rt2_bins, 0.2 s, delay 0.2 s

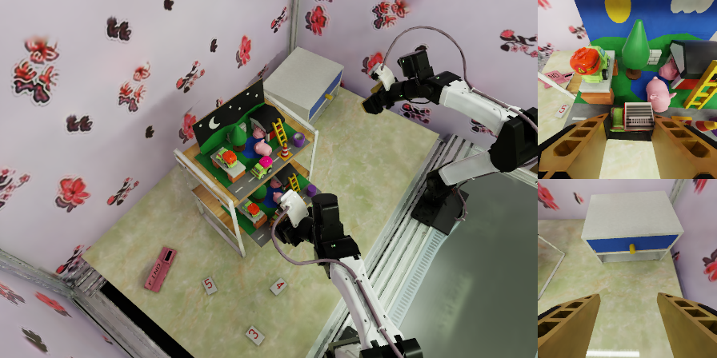R 333 -396 200, 74 0 -67, 0 -100 0, 69. L 320 116 188, 81 -11 -57, -13 -99 0, 47. Camera 119 448 1024, 31 -42 -86, -81 -59 0

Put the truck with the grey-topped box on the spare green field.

0 128 128 128 128 128 128 64 128 128 128 128 128 128 80
